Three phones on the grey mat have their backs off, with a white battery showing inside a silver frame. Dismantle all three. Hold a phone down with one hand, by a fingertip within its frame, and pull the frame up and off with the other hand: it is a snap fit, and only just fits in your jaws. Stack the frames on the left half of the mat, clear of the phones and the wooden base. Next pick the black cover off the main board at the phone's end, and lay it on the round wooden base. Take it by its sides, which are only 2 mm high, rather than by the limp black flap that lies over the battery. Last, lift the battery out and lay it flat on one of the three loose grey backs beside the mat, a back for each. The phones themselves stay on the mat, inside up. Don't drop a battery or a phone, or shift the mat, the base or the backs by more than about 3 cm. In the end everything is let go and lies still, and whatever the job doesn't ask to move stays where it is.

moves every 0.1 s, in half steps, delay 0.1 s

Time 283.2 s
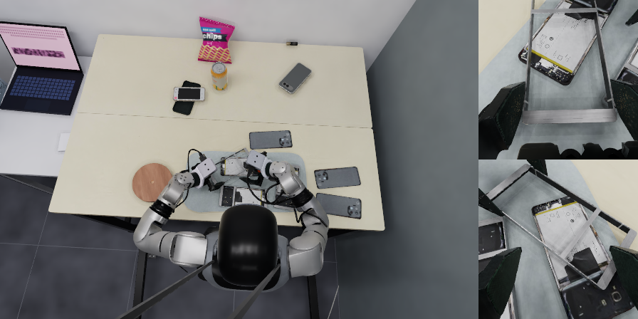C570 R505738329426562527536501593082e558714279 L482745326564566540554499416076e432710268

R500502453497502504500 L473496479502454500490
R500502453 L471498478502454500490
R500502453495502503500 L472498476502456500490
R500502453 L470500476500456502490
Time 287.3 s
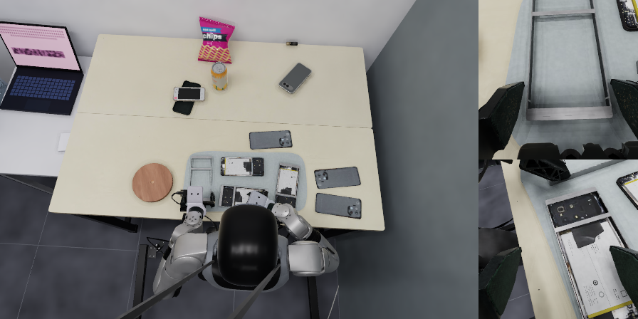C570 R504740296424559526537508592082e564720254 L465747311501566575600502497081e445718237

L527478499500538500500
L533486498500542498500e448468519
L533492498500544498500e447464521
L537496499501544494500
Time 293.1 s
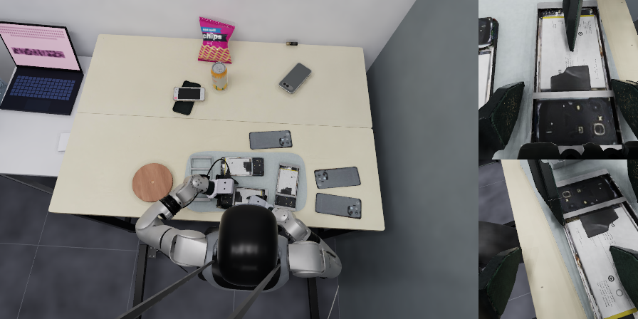C570 R504746294424560526537508592082e564719250 L499748306577564493489502401081e434709275

R507512497495500495500 L495502493
R507512497495502495500 L495492493
R507512495495502495500 L496494489
R507512497497502495500 L496496487
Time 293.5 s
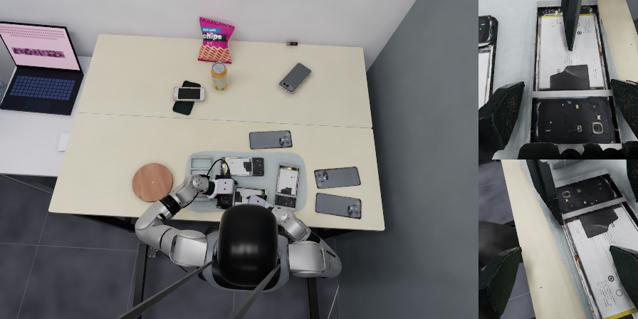C570 R504746294424560525537508593082e564719250 L498748305575566493490501401081e433708275

R507510497494502497500 L500500490
R509510498497502495500 L501504494
R509512496495502495500 L500508498
R507512495494502497500 L500514498
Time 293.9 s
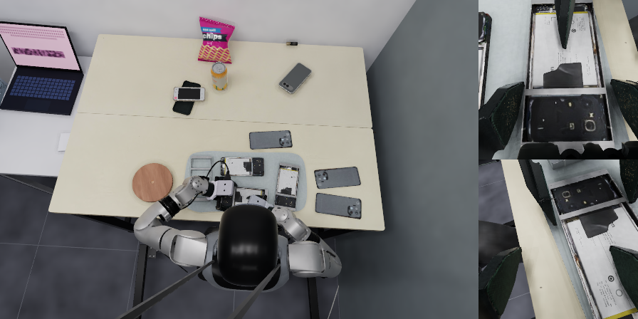C570 R504746294424560525537508593082e564719250 L498748304575566493490500401081e433708275

R507512495494502497500 L501512496
R507512495495502495500 L501508496
R507510497 L501502496
R507510495495502495500 L501502496
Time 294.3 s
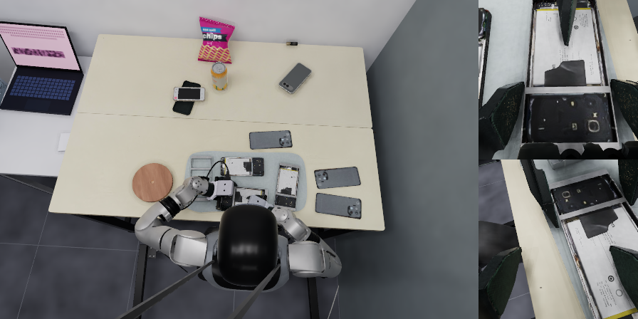C570 R504746294424560525537508593082e564719250 L498750304575566493490501400081e433709274

R507512495494502497500 L501502494
R507512495 L501502494
R507510495 L501500496
R507510497
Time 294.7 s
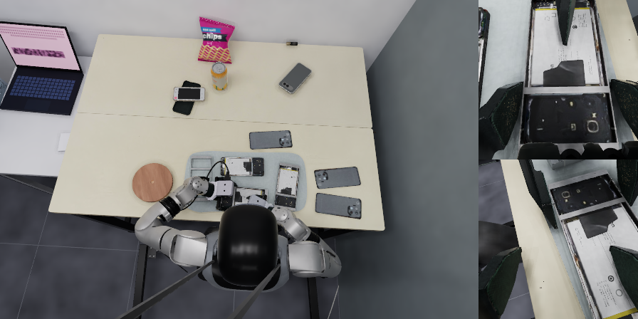C570 R504746294424560525537508593082e564719250 L498750304575565493490500401081e433709274

R507510497
R507510495 L500500498498502498480
R507510495495502495500 L500500498498502498480
R507510495 L499500496498502500486
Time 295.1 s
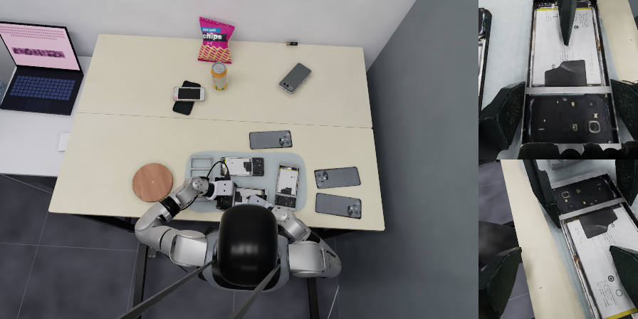C570 R504746294424560525537508593082e564719250 L498750304576565493490501401076e433709274

R507510495 L500500498498500500486
R507512495494502497500 L501500496498500500486
R507512495
R507512495
R507510495 L500496498
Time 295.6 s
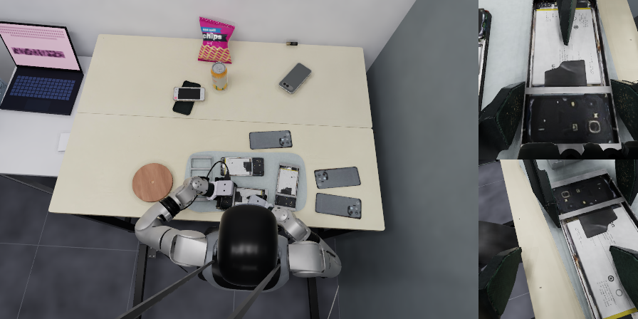C570 R504746294424560526537508592082e564720250 L498750304576565493490501401076e433709274

R507510495 L500490498
R507510497 L500486498
R507510497 L500482498
R507510497 L502484500
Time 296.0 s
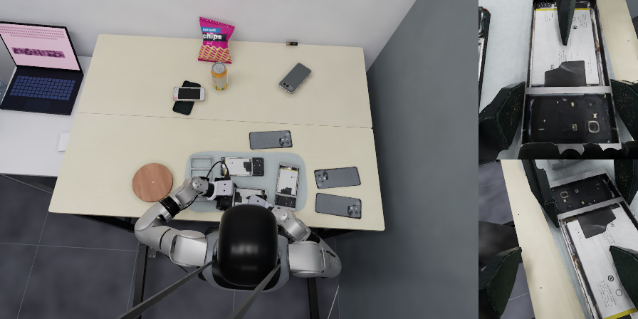C570 R504746294424560525537508593082e564720250 L498749304575566492491499400076e433708274

R507510495 L502486502
R507510495495502495500 L502490502
R507510495497502495500 L504492503
R507510495495500495500 L503492505
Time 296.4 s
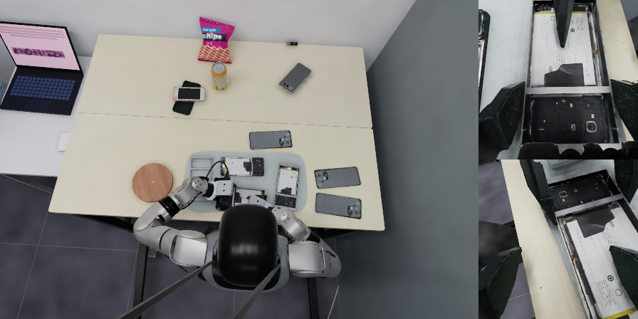C570 R504746294424560525537508593082e564720250 L498748303575566492490499400075e433708274

R507510495 L503494505
R507512495 L503494505
R507512495 L503494505
R507512495 L501496504
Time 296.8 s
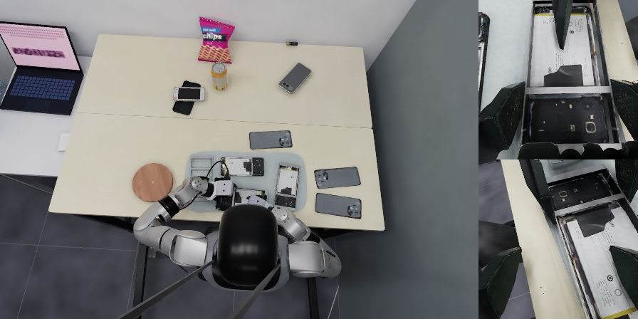C570 R504746294424560525537508593082e564720250 L498748303576565491489499401075e433708274

R507512495 L499498506
R507512495 L499500506
R507512495 L499502504
R509512498 L497502504
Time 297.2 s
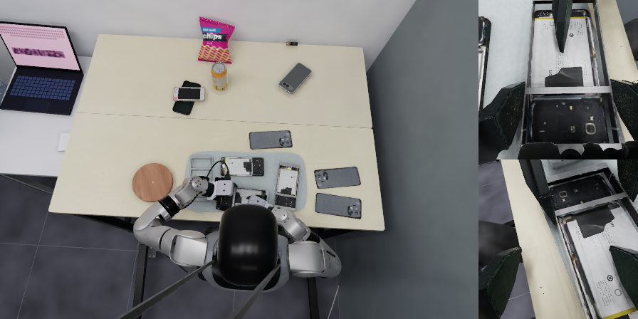C570 R504746294424560525537508593082e564720250 L498747303576565491489500401075e433708274

R509510498
R507510495
R507510495
R507512495
R507512495
R502498500500502500500
R499486506504500503500
R506474501
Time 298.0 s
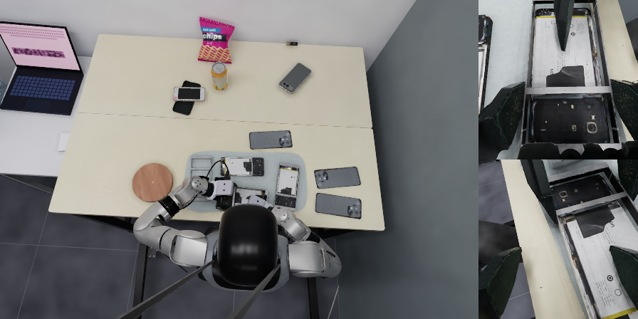C570 R504746294424560525537508593082e565719250 L498747304576565492490500401075e433708274

R514464499
R517454497 L497488506500494500490
R511448496505498505500 L492474509500486500490
R518456503503510505500 L486474510500472500490
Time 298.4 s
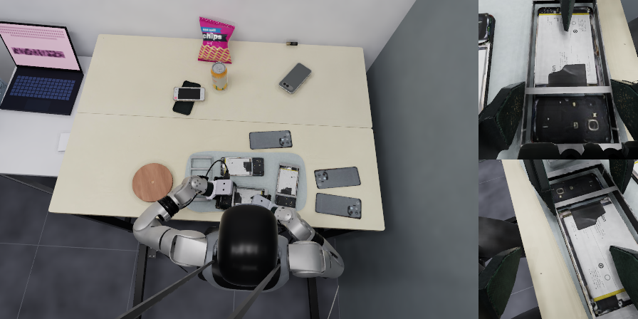C570 R508742294426562526538507592082e566718249 L497746305575566495493501400075e432707273

R527464509504522503500 L480482509498462498490
R530478516504532503500 L476490508498456498490
R529484520506536503500 L475490512500454498490
R523484520506534503500 L475492512500454498490
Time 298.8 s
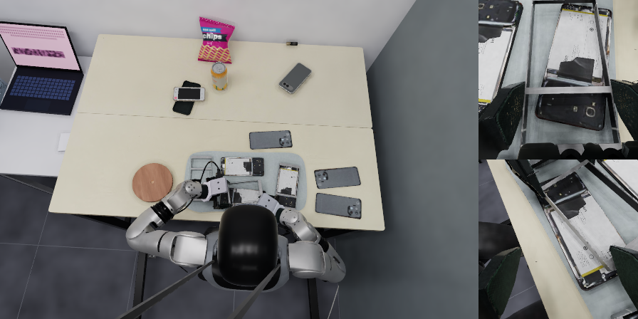C570 R515740295433564538554507584082e568717247 L492744307574566514519500402075e429705268

R519482520505534505500 L473492511500454498490
R515482519505534507500 L474494509500454498490
R519484518505536505500 L472494509500454500490
R521484520507536505500 L472494509500454500490
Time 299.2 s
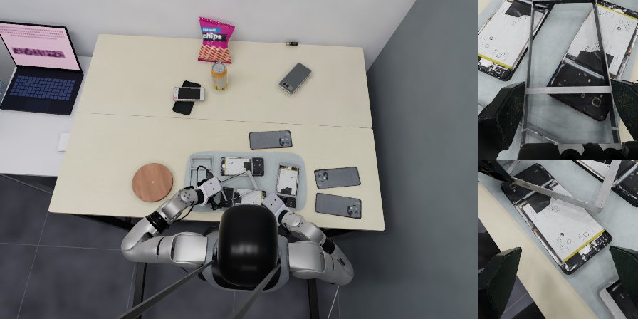C570 R520741297444565552572506570082e571714245 L487744310567566535546500411075e427704260

R521484520507536505500 L474494509500456498490
R522484522508536503500 L474494509500456498490
R522484522508536503500 L472496509498454498490
R525486521506536503500 L470498507498454500490
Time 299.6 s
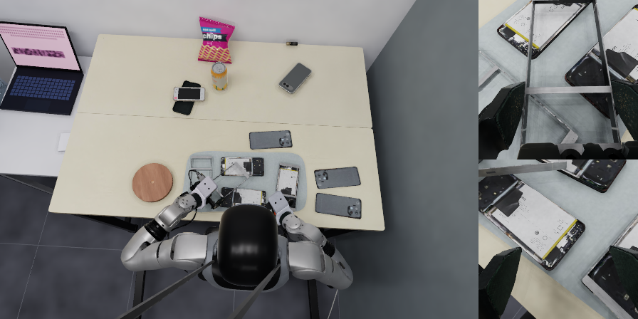C570 R525741300458565563585504552082e569715242 L481743313554565553569501428075e428706254

R527488521506536503500 L471498503498454500490
R527488521506536503500 L471500503498456500490
R529492520504536501500 L471500503498456500490
R529494520502536500500 L469502502498456500490
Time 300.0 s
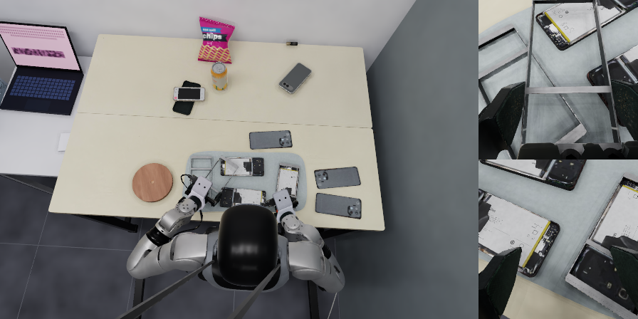C570 R530741303474565572595504531082e564718240 L475742315537565566587501450075e431710250

R531496520502538500500e483512505 L470502498496456499490
R533498520502538500500e484510507 L470502498496456499490
R531498520502538502500 L472504499496456499490
R523498517503536505500 L474506497496458499490
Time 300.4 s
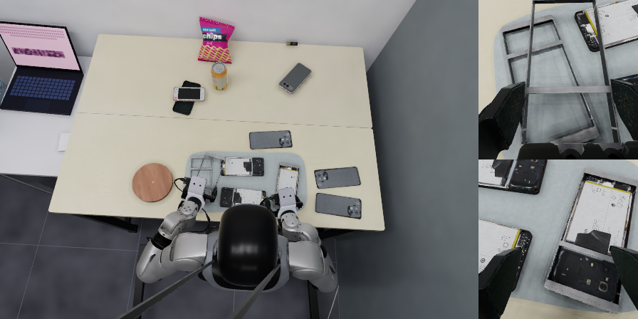C570 R536741305492565575600502510082e560720240 L469742317517565574597501477075e436715247

R525498517504534503500 L478508498498464500490
R522496514504526501500 L484508497498472500490e515510497
R520496514502522500500 L493514495498484502490e505502497
R518494513504518501500e500502512 L505522493496494499490
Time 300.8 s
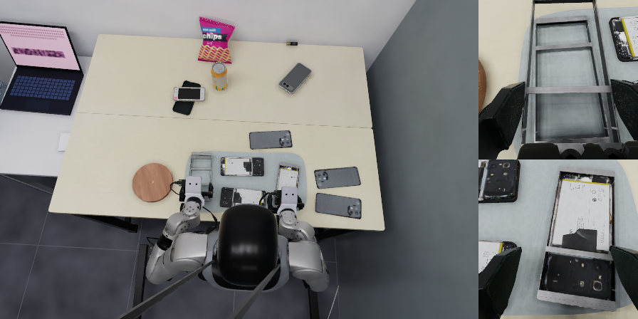C570 R540742307504565575600502493082e556723241 L464742319501564577600502497075e440718246

R514496513504518501500e502502511 L508526491
R508498512504516503500 L506524491
R504498511503516505500 L508524489
R501496508503510505500 L508518491
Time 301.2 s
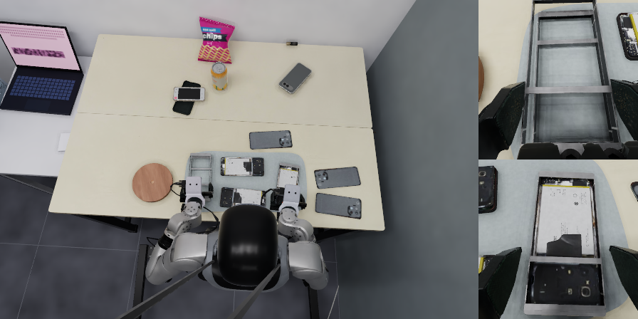C570 R543742308512565575599499485082e556723242 L464745319500565576600502498075e440718246

R499494506503506505500 L508514491
R497492506 L508510489
R495492505 L510508490
R495492507 L510508490
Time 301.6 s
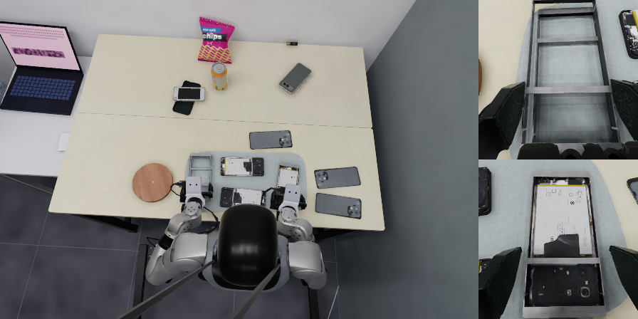C570 R543743308514565574598500481082e555723242 L464746319500565576600502498075e440718246

R495492507 L510508490
R497494506 L506506491
R500496502 L505502495
L505502497
